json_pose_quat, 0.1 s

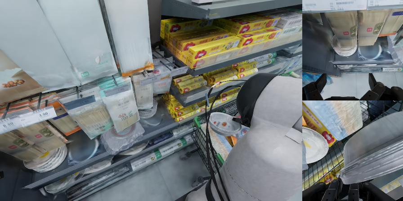R 261 -750 184, 82 -4 -57, 37 80 48, 18. L 353 352 407, 50 -1 -86, -2 -100 0, 89. Camera 68 -83 856, 62 -27 -74, -41 -91 -1
{"right": {"position": [0.261, -0.750, 0.184], "rotation": [0.447, 0.289, 0.836, 0.132], "gripper": 0.018}, "left": {"position": [0.353, 0.352, 0.407], "rotation": [0.004, 0.965, -0.009, 0.261], "gripper": 0.089}}

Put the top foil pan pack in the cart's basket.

{"right": {"position": [0.255, -0.774, 0.149], "rotation": [0.440, 0.320, 0.832, 0.114], "gripper": 0.000}}
